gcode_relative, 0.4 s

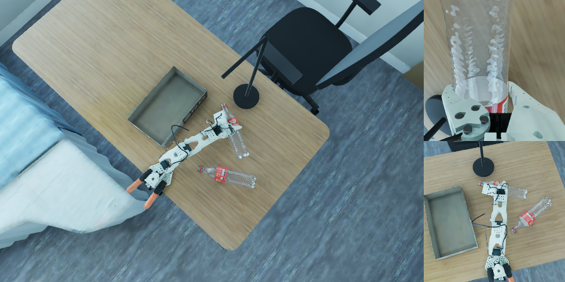R 312 -112 42, 33 -14 -93, -81 46 -36, 62. Camera 40 -228 1191, 16 13 -98, 64 -77 1

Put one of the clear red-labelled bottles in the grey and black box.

G91 G1 X-7.7 Y15.5 Z23.9 A2.4 B-2.6 C-4.5 S21.6
